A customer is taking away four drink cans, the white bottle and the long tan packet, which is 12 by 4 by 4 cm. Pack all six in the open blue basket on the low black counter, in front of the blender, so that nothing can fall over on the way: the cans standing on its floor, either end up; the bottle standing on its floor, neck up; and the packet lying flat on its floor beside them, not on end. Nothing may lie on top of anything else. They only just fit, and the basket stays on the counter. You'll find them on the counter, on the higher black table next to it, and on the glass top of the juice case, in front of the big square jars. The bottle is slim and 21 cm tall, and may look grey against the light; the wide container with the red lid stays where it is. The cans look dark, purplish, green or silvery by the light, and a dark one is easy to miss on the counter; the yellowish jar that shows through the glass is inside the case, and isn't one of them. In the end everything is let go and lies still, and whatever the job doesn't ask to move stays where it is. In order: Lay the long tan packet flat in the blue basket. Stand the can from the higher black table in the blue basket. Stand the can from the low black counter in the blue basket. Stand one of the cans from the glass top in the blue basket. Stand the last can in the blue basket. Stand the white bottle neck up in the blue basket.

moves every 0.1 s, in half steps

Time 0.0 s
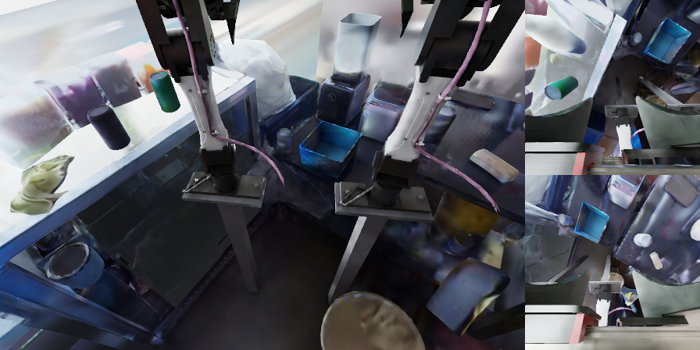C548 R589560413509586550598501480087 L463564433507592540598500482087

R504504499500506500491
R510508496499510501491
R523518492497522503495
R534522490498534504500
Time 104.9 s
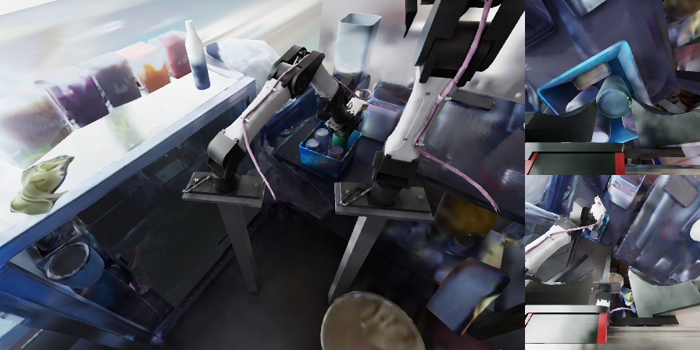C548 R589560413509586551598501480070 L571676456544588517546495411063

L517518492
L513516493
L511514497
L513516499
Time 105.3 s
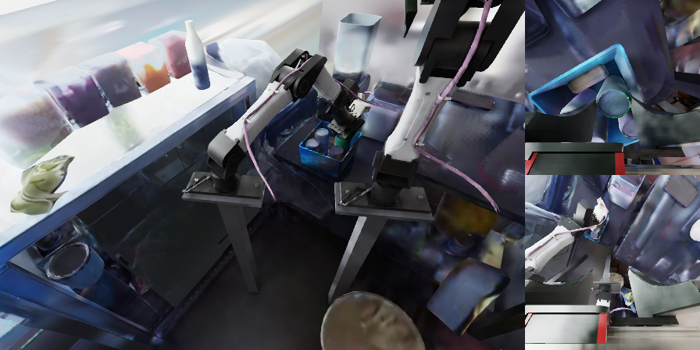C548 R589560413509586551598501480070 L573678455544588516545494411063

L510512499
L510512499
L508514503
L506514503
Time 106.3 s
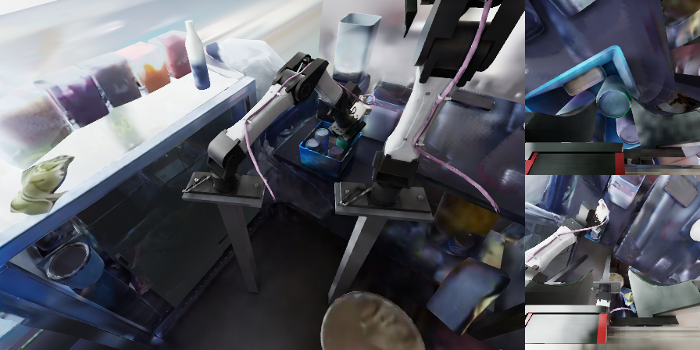C548 R589560413509586551598501480070 L574680454544588516546493412063

L501504504
L501502504
L501500504
hold
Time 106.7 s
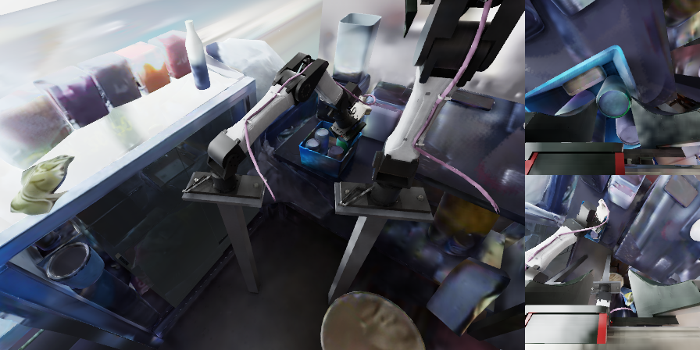C548 R589560413509586551598501480070 L574681454544588517547493412063

hold
L501500501501500499514
L501500501501500499509
L500500500500500500507
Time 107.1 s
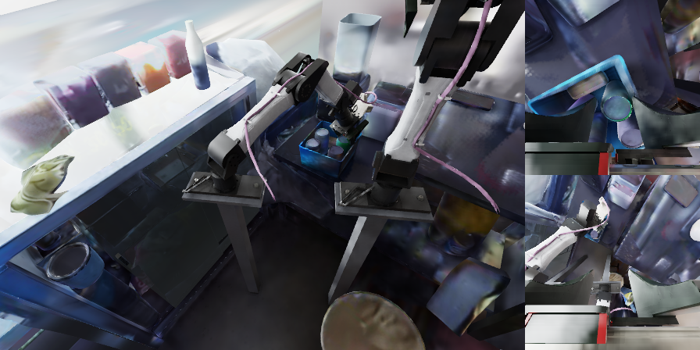C548 R589560413509586551598501480070 L577679456546586520547495412072

L485512487496500507500
L483514485496500507500
L485514487496500507500
L485514487494500505500
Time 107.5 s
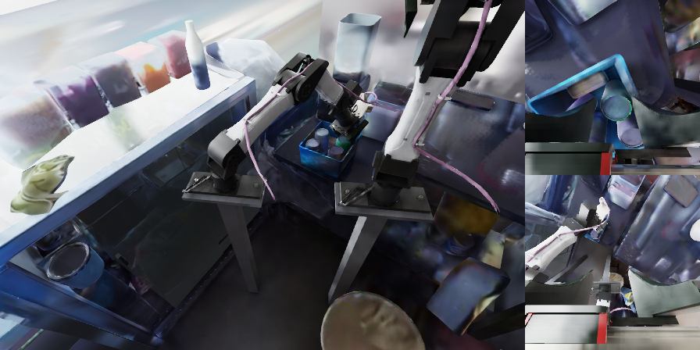C548 R589560413509586551598501480070 L576679456545587519547495412071

L489512488
L492510491
L492502494
L493496496
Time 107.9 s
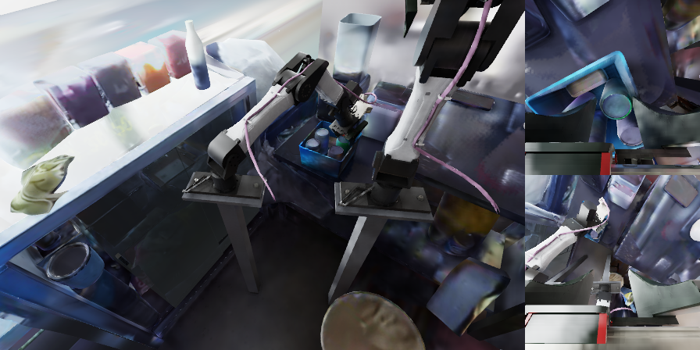C548 R589560413509586551598501480070 L575680455544588518548495412071

L497476500
L501456504
L501422510
L504388518506496495500
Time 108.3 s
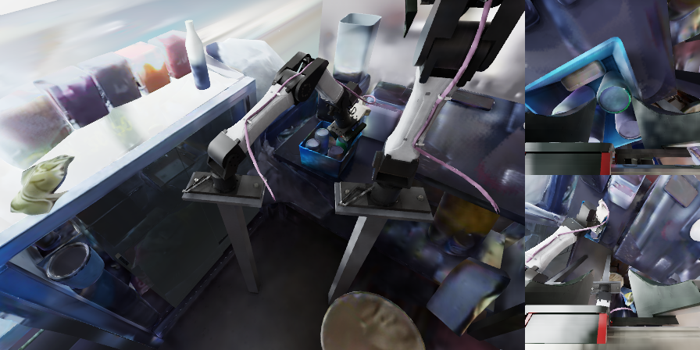C548 R589560413509586551598501480070 L572679453539591514548493412071

L491354525509490495500
L477342528509484495500
L450348525509476497500
L427360528506470500500
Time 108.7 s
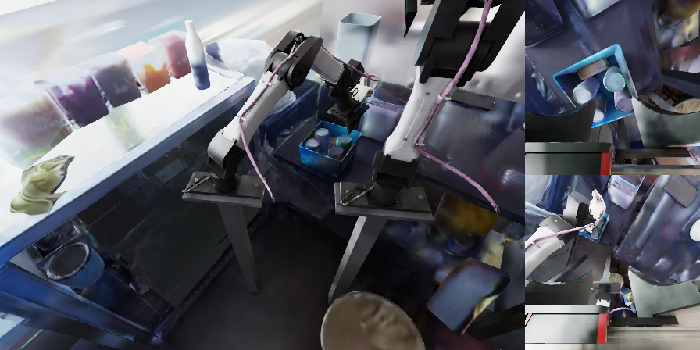C548 R589560413509586551598501480070 L568658453539590518553494415071

L409372526506466503500
L403376526506466503500
L400378520506466500500
L400380517506468500500
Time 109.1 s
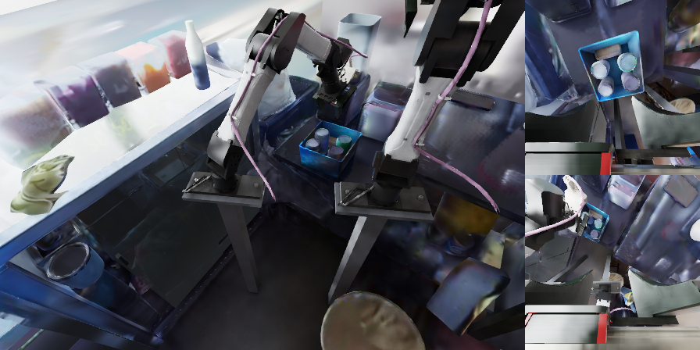C548 R589560413509586551598501480070 L553640455532592524566497425071

L399382516507468499500
L396386515507468499500
L394390513507468499500
L391394512510470499500
